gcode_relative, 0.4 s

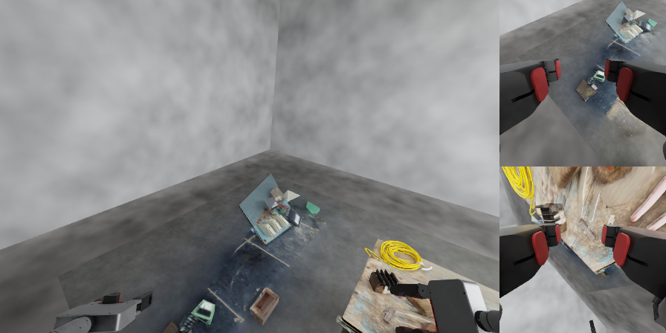R 616 -558 65, 59 7 -81, -80 15 -57, 106. L 702 437 -8, 74 4 -67, 2 -100 -3, 106. Base. Camera 121 1 824, 92 -2 -40, 0 -100 3

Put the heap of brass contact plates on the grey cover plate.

T1 G91 G1 X-1.4 Y-7.2 Z-0.3 A0.0 B0.1 C-8.9 S106.0
